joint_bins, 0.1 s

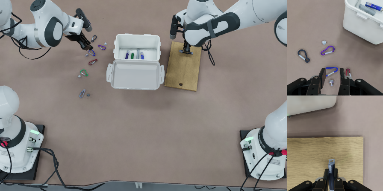R joints 13 27 20 -122 -10 147 -42, 471 -207 47, -2 4 -100, 99 -16 -3, 12. L joints 25 20 -50 -146 -13 174 53, 460 276 79, 13 -36 -92, -87 -48 6, 32. Camera -271 -11 1123, 41 1 -91, 3 -100 1

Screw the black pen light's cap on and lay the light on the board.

129 128 127 128 127 128 129 1 121 127 136 127 131 129 123 91
